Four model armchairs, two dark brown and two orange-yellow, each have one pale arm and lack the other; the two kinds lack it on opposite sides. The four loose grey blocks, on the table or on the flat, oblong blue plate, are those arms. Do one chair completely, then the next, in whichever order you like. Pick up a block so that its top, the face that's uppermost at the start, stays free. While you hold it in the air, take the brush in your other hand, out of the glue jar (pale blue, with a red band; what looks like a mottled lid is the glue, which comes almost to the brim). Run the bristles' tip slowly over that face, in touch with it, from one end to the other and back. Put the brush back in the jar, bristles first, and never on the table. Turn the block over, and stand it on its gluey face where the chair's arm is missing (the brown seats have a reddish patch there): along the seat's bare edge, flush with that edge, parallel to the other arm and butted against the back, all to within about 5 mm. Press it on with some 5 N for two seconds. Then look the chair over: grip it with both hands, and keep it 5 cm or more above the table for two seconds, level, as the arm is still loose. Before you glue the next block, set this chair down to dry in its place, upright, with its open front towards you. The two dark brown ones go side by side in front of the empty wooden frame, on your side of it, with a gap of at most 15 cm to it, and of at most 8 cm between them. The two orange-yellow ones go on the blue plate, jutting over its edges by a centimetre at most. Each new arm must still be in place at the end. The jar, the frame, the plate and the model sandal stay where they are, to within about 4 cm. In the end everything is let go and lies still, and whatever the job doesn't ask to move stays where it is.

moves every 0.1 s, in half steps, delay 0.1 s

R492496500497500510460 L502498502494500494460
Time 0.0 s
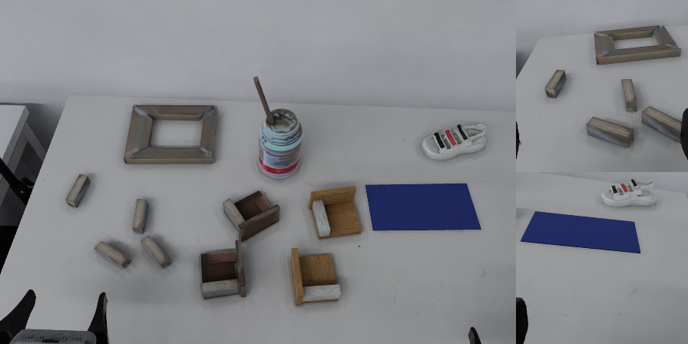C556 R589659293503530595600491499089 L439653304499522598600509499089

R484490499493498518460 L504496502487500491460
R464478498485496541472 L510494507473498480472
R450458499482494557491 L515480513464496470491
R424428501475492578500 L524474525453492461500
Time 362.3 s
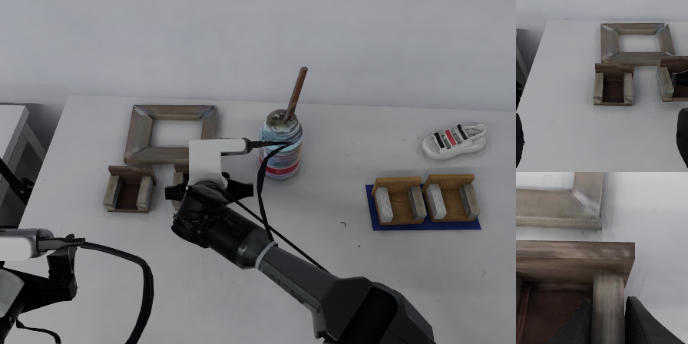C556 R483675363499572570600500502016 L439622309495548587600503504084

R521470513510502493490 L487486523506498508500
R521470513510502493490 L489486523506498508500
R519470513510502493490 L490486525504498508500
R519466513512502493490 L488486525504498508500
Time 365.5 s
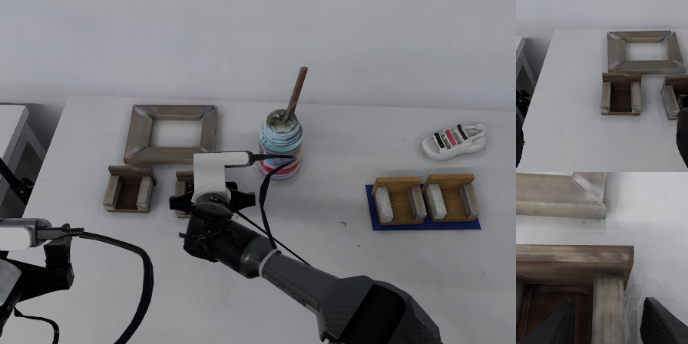C556 R484681363496569573600502504035 L437620311493546588600506505084

R550404501507504492500
R571396508505506490500
R599390516503506490500
R624388524503506490500
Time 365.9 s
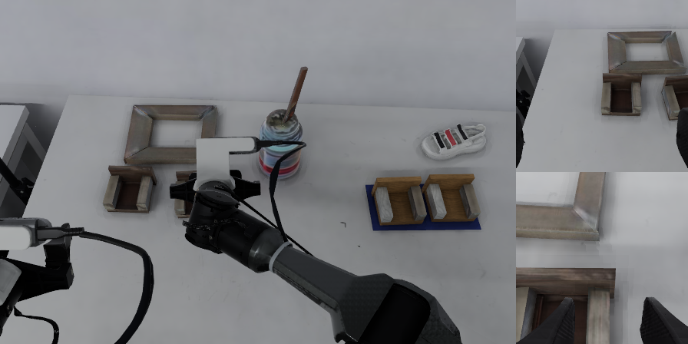C556 R488666362494568573600504504035 L437620311493546588600506505084

R644392523503506490500
R649396519503506492500
R651404509502506492500
R650410499502504492500
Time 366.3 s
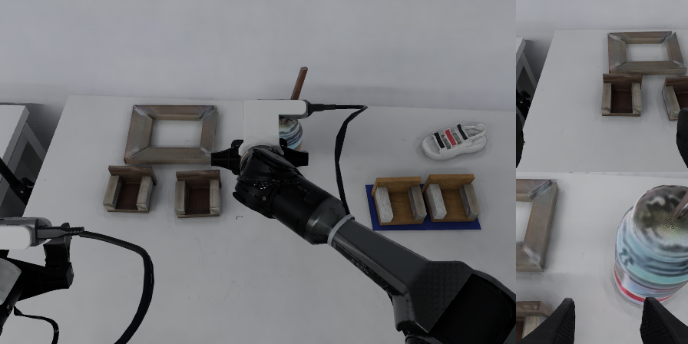C556 R509648365497569573600505500035 L437620311493546588600506505084

R649420487503504492500
R649426479503504492500
R646436469503504492500
R644442461503502492500
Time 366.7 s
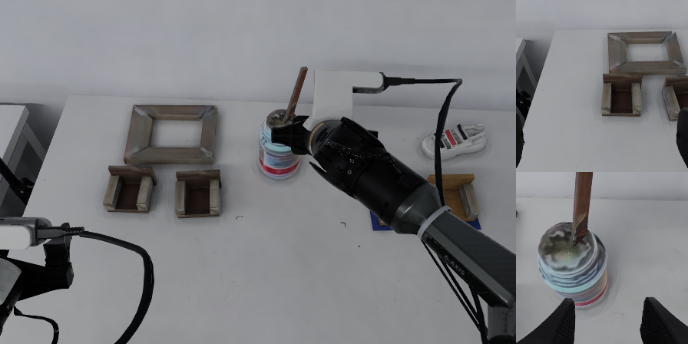C556 R532633361498568573600506497035 L437620311493546588600506505084

R641452449503502492500
R639460443503502492500
R632468432503502492500
R628476426503502492500
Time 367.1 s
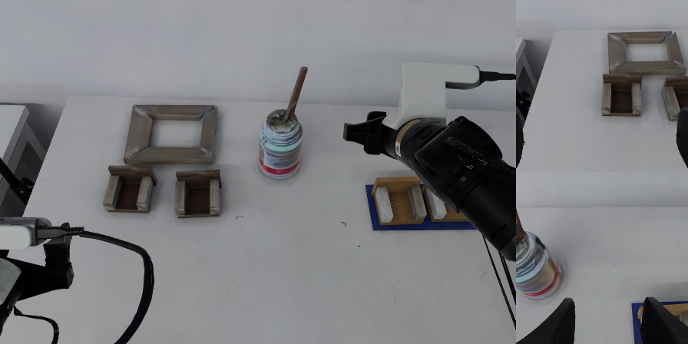C556 R554622350499566575600507495035 L437620311493546588600506505084

R621488416505502492500
R615496411507504492500
R606510401507504490500
R598518398509504489500
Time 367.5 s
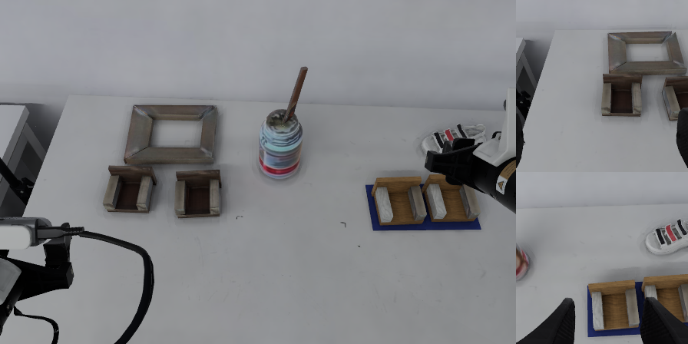C556 R571616335501562579599508493035 L437620311493546588600506505084

R588534392509504487500
R577546389511506487500
R560556402511506485500
R547560417509506485500
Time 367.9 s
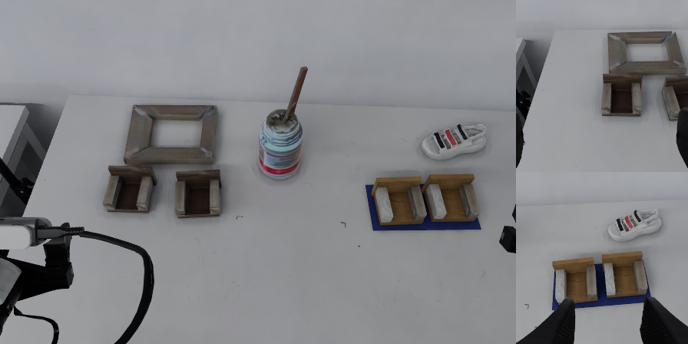C556 R587617310506552586599506490035 L437620311493546588600506505084

R529554450505504488500
R520546475501504486500
R512538501495504488500
R507534518489504491500
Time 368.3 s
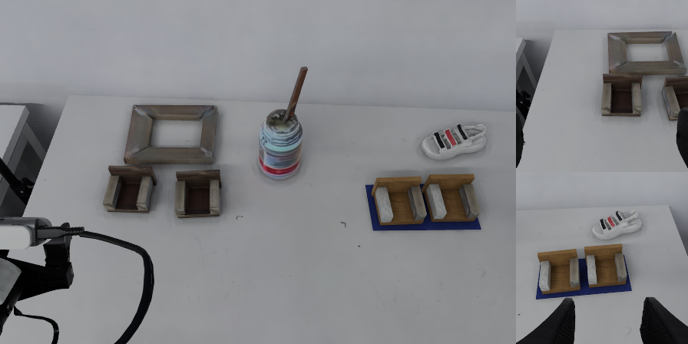C556 R590620299508544590599505489035 L437620311493546588600506505084

R506530526487502491500
R504530526487502491500
R502530526487500489500
R498528528489500491500
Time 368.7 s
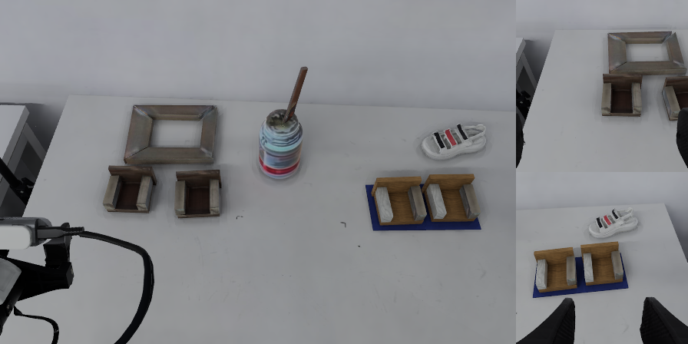C556 R591621298509544590599505488035 L437620311493546588600506505084

R500528528489500491500
R500528528487500491500
R502528528487500491500
R502528528487500491500
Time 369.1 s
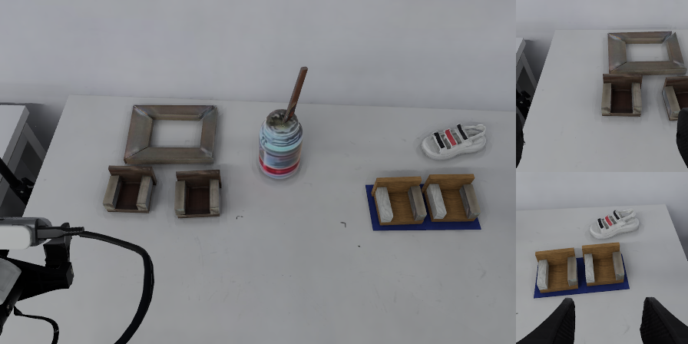C556 R591621298509543590599505488035 L437620311493546588600506505084

R500526528489500491500
R498524530489500491500
R498524530489500491500
R500526530489500491500
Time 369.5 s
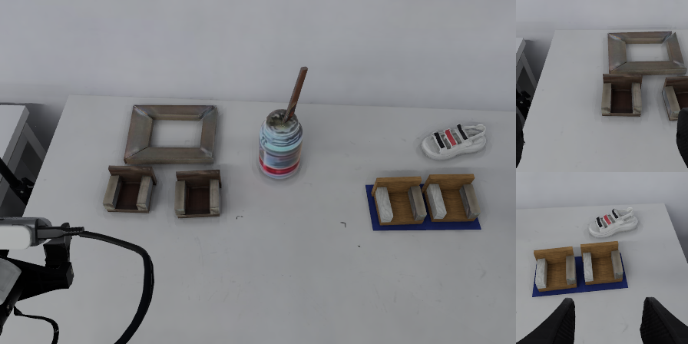C556 R591621298508543590599505489035 L437620311493546588600506505084

R502528528487502491500
R502528528487502491500
R502528528487502491500
R502528528487502491500
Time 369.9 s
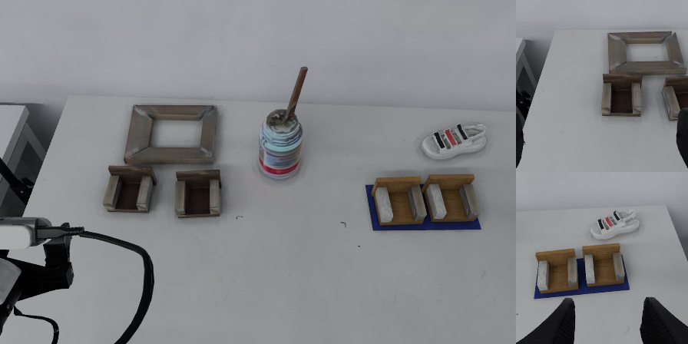C556 R591620298509543590599505488035 L437620311493546588600506505084

R502530528487500491500
R502530528487500489500
R500528528487500489500
R498528528487500491500
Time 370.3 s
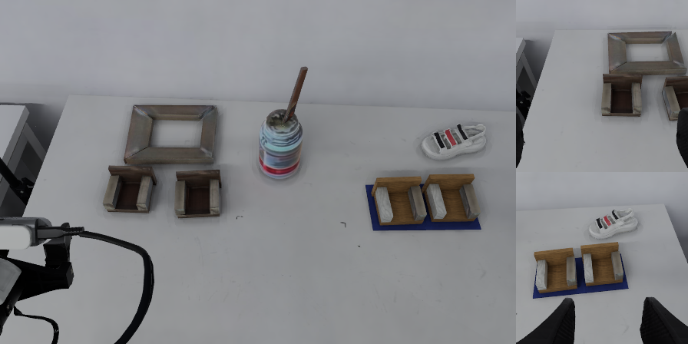C556 R591621298509543590599505488035 L437620311493546588600506505084

R500528528487500491500
R502528528487502491500
R502528528487502491500
R502528528487502491500
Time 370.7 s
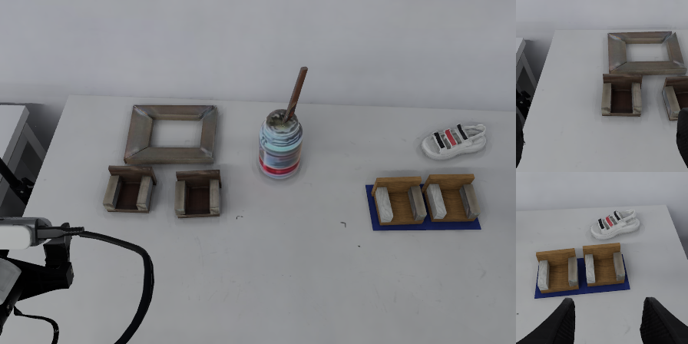C556 R591620298508543590599505488035 L437620311493546588600506505084

R502528528487502489500
R502528528487500489500
R502528528487500489500
R502528528487500489500
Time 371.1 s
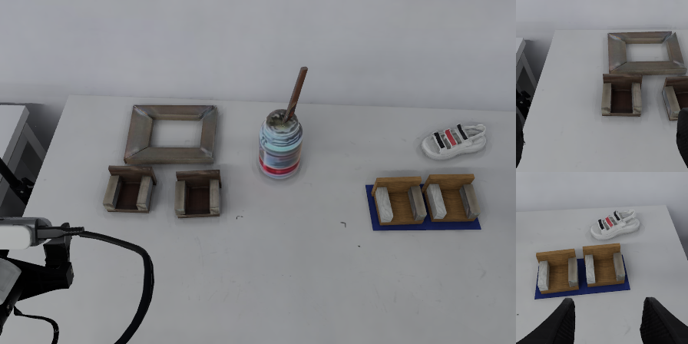C556 R591621298509543590599505488035 L437620311493546588600506505084

R500528528487500491500
R498526530489500491500
R498526530489500491500
R498526530489500491500
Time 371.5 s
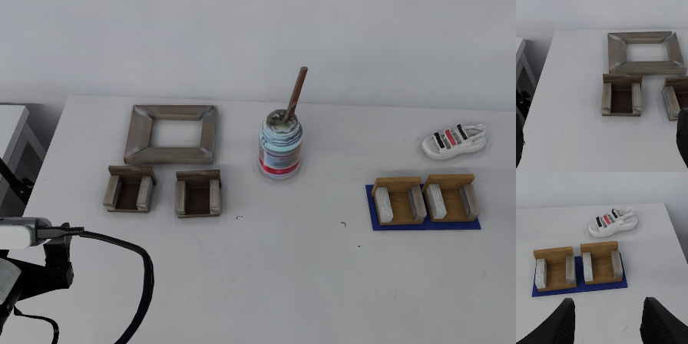C556 R591621298509543590599505488035 L437620311493546588600506505084

R500526528487500491500
R502528528487500491500
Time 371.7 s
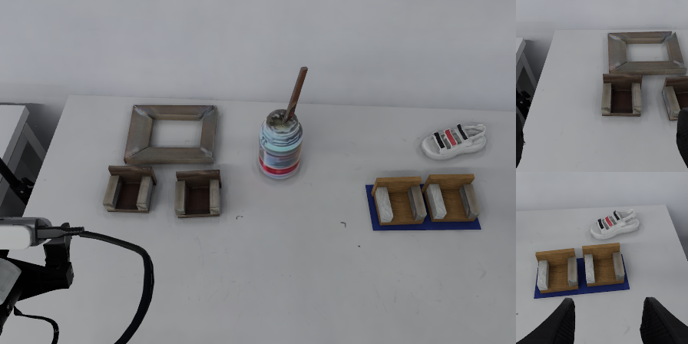C556 R591620298508543590599505488035 L437620311493546588600506505084

done
